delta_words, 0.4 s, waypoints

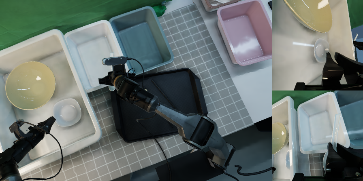R -92 832 227, -30 84 45, 95 22 22, 18. L -358 865 36, 35 63 69, 69 -67 27, 22. Camera 982, 0 98 19, 100 0 0

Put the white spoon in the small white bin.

R left 48 down 6 away 56 tipaway 7 ccw 12 tipleft 3 close 18 L right 4 up 62 near 6 tipaway 14 cw 1 tipleft 5 open 1
